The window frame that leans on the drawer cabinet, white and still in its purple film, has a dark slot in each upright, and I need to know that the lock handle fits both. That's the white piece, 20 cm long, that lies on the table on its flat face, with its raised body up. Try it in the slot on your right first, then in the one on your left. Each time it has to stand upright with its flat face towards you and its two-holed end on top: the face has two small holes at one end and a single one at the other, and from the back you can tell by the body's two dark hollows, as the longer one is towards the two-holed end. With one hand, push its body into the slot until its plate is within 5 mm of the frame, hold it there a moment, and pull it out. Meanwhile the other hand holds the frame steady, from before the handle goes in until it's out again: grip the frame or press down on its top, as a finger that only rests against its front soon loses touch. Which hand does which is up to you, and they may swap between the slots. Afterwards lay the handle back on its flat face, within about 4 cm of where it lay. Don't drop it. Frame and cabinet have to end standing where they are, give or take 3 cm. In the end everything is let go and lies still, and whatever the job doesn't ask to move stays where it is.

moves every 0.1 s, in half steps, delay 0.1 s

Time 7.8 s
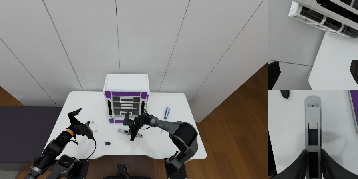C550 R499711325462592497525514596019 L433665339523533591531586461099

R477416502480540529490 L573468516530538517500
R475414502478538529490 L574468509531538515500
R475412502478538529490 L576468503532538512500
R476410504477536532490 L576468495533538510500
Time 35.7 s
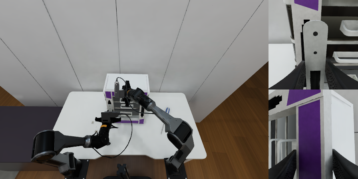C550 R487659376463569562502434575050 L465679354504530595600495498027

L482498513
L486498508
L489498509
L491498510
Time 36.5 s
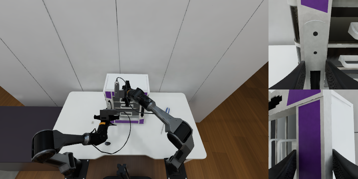C550 R487659376463569562502434575050 L463680358504530595600496497027

hold
hold
L496498500
L496498500
L496498500
L497498499
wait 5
L497498503
L498500510
L499502513499500503490
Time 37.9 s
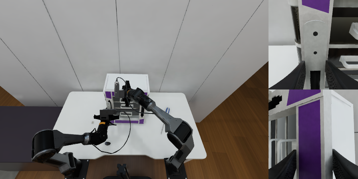C550 R487659376463569562502434575050 L463680358504530595600496497027

L500500515
L502500514
L506500513
L507500510
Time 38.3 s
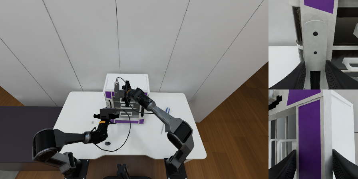C550 R487659376463569562502434575050 L462680360502530595600497499027

L507500510
L505502511
L505502511
L504500509
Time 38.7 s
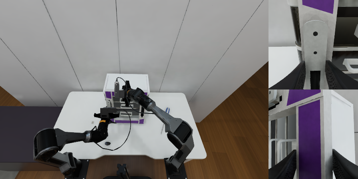C550 R487659376463569562502434575050 L462680361503530595600498498027

L505500507
L504500505
L504498505
L504498505
L504500505
L504498505
L504498505
L504500505
L504500505
L504498505
L504500505
L504498505
L504496494
L503494483
L503490472
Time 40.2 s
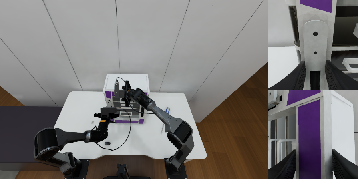C550 R487659376463569562502434575050 L463680361503530595600498497027

L500488465
L495490465
L492492473
L493496490
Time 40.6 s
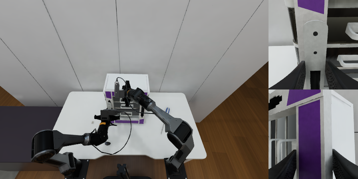C550 R487659376463569562502434575050 L464679356504530595600497497027

L493500503
L493502510
L495502513
L498504516
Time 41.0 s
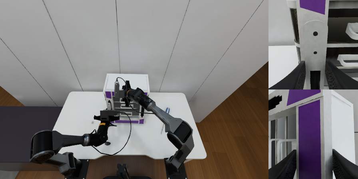C550 R487659376463569562502434575050 L463678357503530595600497498027

L501506517
L504504514
L506500508
L506498504
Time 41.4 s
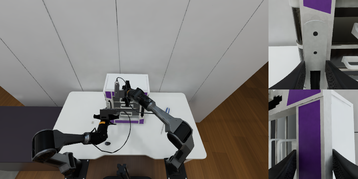C550 R487659376463569562502434575050 L462679359502530595600498498027

L505498502
L505500502
L505500502
L505500502
L505500502
L505498502
L503498501
hold
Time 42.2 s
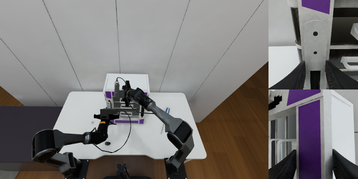C550 R487659376463569562502434575050 L462679359503530595600498498027

hold
L502500505
L503502507
L504502509
L504502509
L504502509
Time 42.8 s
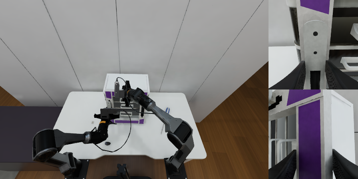C550 R487659376463569562502434575050 L462680360503530595600498498027

L504502509
L504502509
L502502510
L502502510
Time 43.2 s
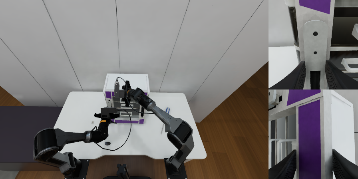C550 R487659376463569562502434575050 L463680361503530595600498498027

L502502510
L503502507
L502500504
hold
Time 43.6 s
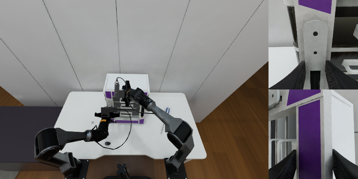C550 R487659376463569562502434575050 L463680362503530595600498498027

hold
L502500505
L502502510
L501502513
L501502513
L501502508
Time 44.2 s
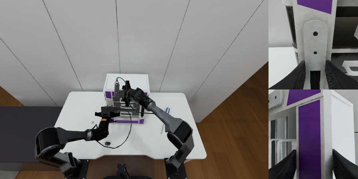C550 R487659376463569562502434575050 L463681364503530595600497498027

L502500505
hold
hold
hold
L503500501
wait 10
L502498490
L502496479
L501492467
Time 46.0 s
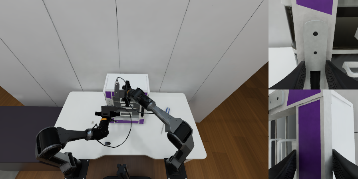C550 R487659376463569562502434575050 L463681364503531595600497497027

L499488454
L501478449505502502490
L502470451511506504490
L485450467521512513490
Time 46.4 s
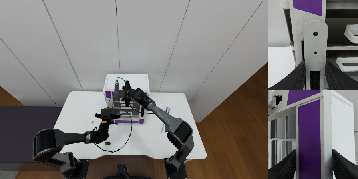C550 R487659376463569562502434575050 L466678358507528596600497494027

L472434482530516517490
R500500500500500500531 L462424488535518524490
R500500500500500500531 L458420490540520526490
R498500501500500500525 L459426486539520529490
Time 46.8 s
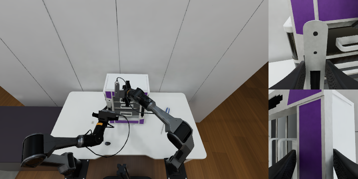C550 R488661375464571561502436577074 L463666355516513598598509482027

R495494502503498503506 L465434480539520529490
R499480494 L481442476538520531490
R505468482 L490448474536518532490
R521456462499502507500 L502452471535518530490
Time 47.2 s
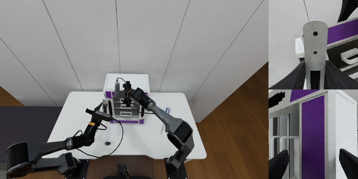C550 R489659374465571561501436576080 L459655353528496596592528475027

R529448448494504511500 L507456471535516528490
R524460455493504510500 L505470476525510522490
R521478458484508518500 L509470476528510523490
R521496458476512524500 L514468472530512524490
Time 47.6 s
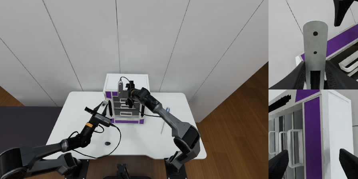C550 R494652367463572559505439579080 L462649349538485591585545472027

R524496455470516531500 L520462467536514528490
R530486458471520533500 L528460464539516529490
R533472461474524536500 L530462460539516529490
R536464462476524539500 L532462459540516526490
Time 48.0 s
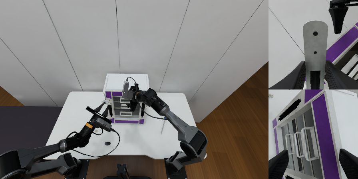C550 R498651358456575550522455587080 L468644344552476582572564473027

R536460462477524541500 L531464458542516525490
R534458463478524540500 L531464456541516523490
R529458461477522541500 L529464452543516523490
R526460460476522539500 L528466450545516522490
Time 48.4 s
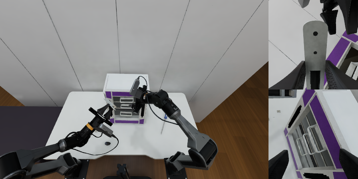C550 R504644351447571546541473587080 L475641338565471570557580480027

R521466458474520540500 L527468447545516522490
R516472458474518540500 L526472445544516520490
R508480459471516539500 L523478444544514520490
R502484460471516537500 L521484443542514521490
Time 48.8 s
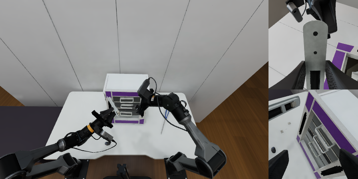C550 R508639344437566542552496585080 L482640329578469555541591493027

R496492462468514536500 L517490444542514521490
R492496466465512535500 L514494443543514523490
R486500469464510533500 L515500445543514523490
R485502472464510531500 L517504444542514521490
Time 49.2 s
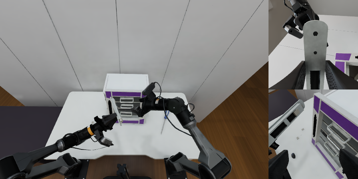C550 R506639337428561533556523580080 L485641320587472540526596511027

R484504474462510532500 L526500456536512517490
R483504477462510532500 L533492466532510512490
R482502479462510532500 L535486480519506504490
R481500482462510532500 L536488493509502500490
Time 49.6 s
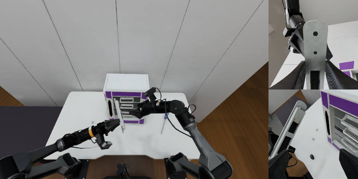C550 R504640332420555523553548570080 L491642314593475528517595527027

R485496485464510531500 L522492499
R486492489464510531500 L507490506
R489488490464510531490 L500490504498498495490
R491486491464512533490 L497490503498498495490
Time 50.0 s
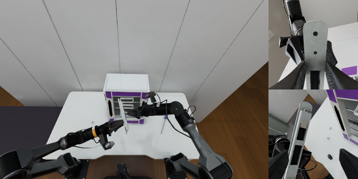C550 R501639329412545516546570555076 L494642314593476527516594529027

R494480492466512532495 L496490502498498495490
R498478495470512531500 L496492502498498495490
R499480498477510523500 L496492502498500495490
R500482500482508519500 L496490502499500492490
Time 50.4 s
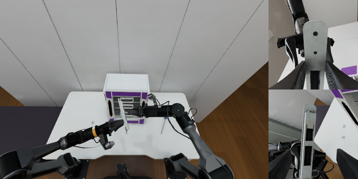C550 R500636327407533515536584540071 L494642314593476528516594529027

R503482501484508518500 L496490502499500492490
R504484500486508517500 L496488500499500492490
R504484500486508517500 L496486500499498492490
R503488503490506513500 L496486500499498492490
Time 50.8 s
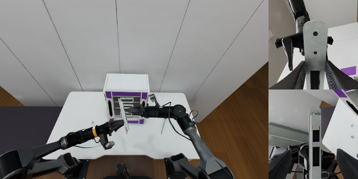C550 R501633327405526515529590532071 L494643314593476527516595529027

R502492505494504507500 L494488501499498494490
R502496505 L496488500499498494490
R502498505 L496488500499498492490
R502498505 L496488500499500494490
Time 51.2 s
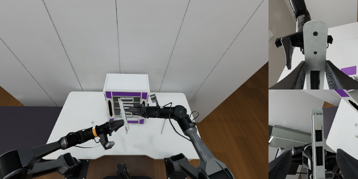C550 R501633326404524515527591530071 L494643314593476527516594529027

R501498506 L494488501499500494490
R501498506 L494488501497498493490
R501498506 L496488500497500493490
R501498506 L494488501499498492490
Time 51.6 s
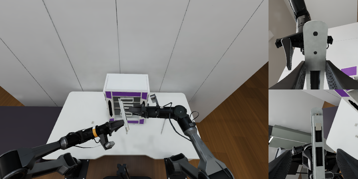C550 R501633326404523515527592530071 L494643314593476527516594529027

R501498506 L494488501499498492490
R501498506 L495488502499498492490
R502500504 L494488501497498493490
L494488501497498493490
L494488501497498493490
L494488501497498493490
R491514500499496503500 L494488501497498493490
R481526497500490504500 L494488501497498493490
R482524499502492504500 L494488501499498492490
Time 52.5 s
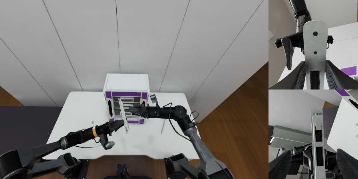C550 R500634326403522514525592529071 L494642314593476527516594529027

R478524499501492502500 L494490501499500494490
R475520498499492503500 L495492498
R473520499498492501500 L497494497
R476518500500494500500 L498494496
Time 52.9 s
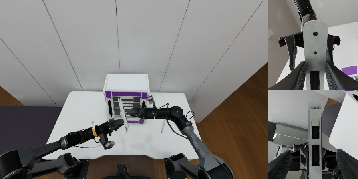C550 R497636325402520510522593530071 L494642315593475528517595528027

R478516501 L498494496
R480514500500496500500 L497494497
R480514500 L497494497
R480514500 L497494497
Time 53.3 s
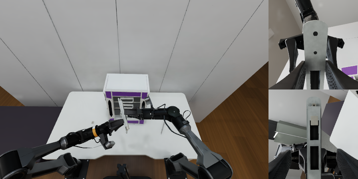C550 R494638325402519508521593530071 L494642315593475528517595528027

R483512501499496498500 L497494497
R488510503 L497494497
R492508501 L497494497
R494504501 L497496497
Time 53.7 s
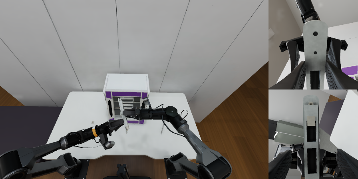C550 R493639325402520507521593529071 L494642315593475528517594528027

R496502500 L497496497
R496502502 L497496497
R496502502 L498496496
R496502502 L498496496
R496502502 L498496496
R496502502 L497496499
R496502502 L497498499
L497496499
L498496496
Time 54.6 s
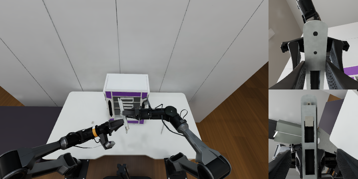C550 R492640325402520507521593530071 L494641315593474528518594528027

L498498496
L498498496
R497496497
R494494496501498497500
R495492498
R497494499498500496500
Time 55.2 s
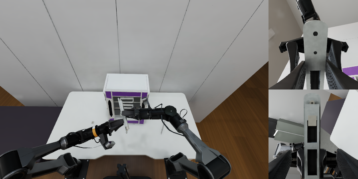C550 R491638324402520505521593531071 L494641315593474528518594528027

R498500501498502495460
R499502503498502496460
R502504504498502496460
R502502504499502498464
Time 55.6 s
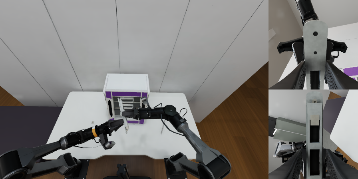C550 R491638324402521505522593531022 L494641314592473527519594528027

R502504504499502498477
R502502504497502499482
R502502504497502499482
R502502504499502498482
R502502505
R502502505
R502502505 L501502502498498501540
R502502505 L501502502498498501540
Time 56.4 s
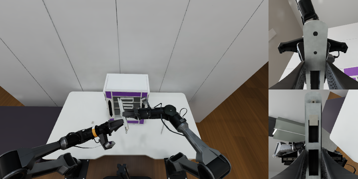C550 R491638324402522505522592531020 L494641314592473527519594529034

R502502504 L499502503500498500540
L501504502499500503526
L501506502499500503511
L501504502
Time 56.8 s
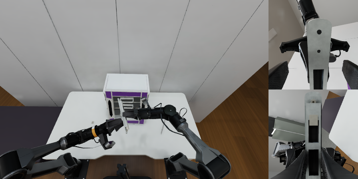C550 R491638324403523504523592531020 L493640314592473527519594529079

L503504501
L503506501
L503506501
R515496504500504500490 L487508501
R530496509502506499490 L471510500
R527526512507502486490 L454518494497498503500
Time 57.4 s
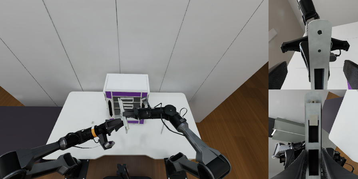C550 R493638326403523508524592530020 L491640315592473528519594529079

R517558508513494475490 L446522487
R507558501511492475490 L461520487
R502568504512488473490 L475516487495502504500
R499580503513486470490 L482514488
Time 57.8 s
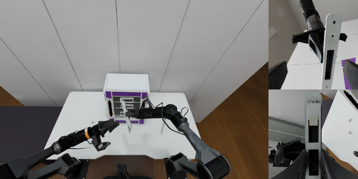C550 R495646327406534508535587536020 L484643313592473529518594529079

R497572503512488473490 L486514493
R498576501514486472490 L494512496
R499586503517484469490 L499508498
R501572502513486475490 L500506500
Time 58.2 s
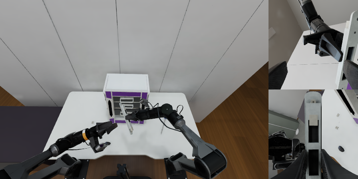C550 R494658328413548503545577545020 L482643312592474529517594529079

R502578499514484472490 L501506502
R502584499517480469490 L501506502
R503566497514484476490 L503506501
R505570498515482474490 L503506501
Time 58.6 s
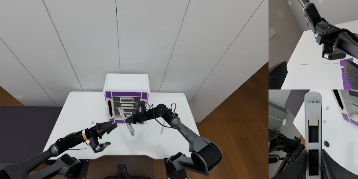C550 R495670328421561500551566555020 L482643312592474529518594529079

R507578497518478472490 L501506502
R508588494520472467490 L501506502
R511592495522470466490 L501506502
R513588494522468466490 L503506501
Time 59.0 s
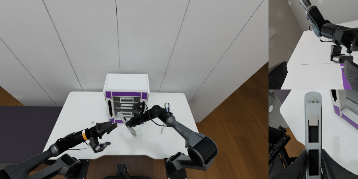C550 R495682328431573497552552568020 L482643312592474529518594529079

R513584494523466468490 L501506502
R515580495524466470490 L501506502
R515578495522464471490 L501506502
R515576495522464471490 L503506501
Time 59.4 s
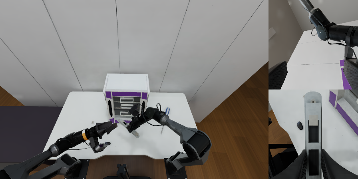C550 R497694327445583496546534582020 L482643312592474529518594529079

R517574495523462472490 L503506501
R515572495521460473490 L501506502
R515570495522460475490 L502506504
R514570496522460475490 L502506504
